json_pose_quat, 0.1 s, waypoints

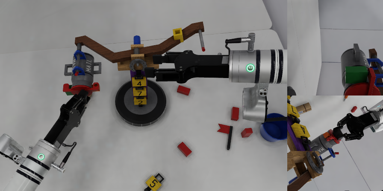R 388 -87 351, 29 92 -27, -80 39 45, 50. L 420 86 189, 83 -55 0, 1 1 100, 22. Camera 93 -28 799, 46 -5 -89, -11 -99 0
{"right": {"position": [0.388, -0.087, 0.351], "rotation": [0.389, -0.301, 0.737, 0.463], "gripper": 0.050}, "left": {"position": [0.420, 0.086, 0.189], "rotation": [0.624, 0.622, 0.337, 0.331], "gripper": 0.022}}

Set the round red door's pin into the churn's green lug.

{"right": {"position": [0.386, -0.096, 0.342], "rotation": [0.391, -0.301, 0.736, 0.464], "gripper": 0.015}, "left": {"position": [0.420, 0.087, 0.188], "rotation": [0.623, 0.621, 0.339, 0.332], "gripper": 0.034}}
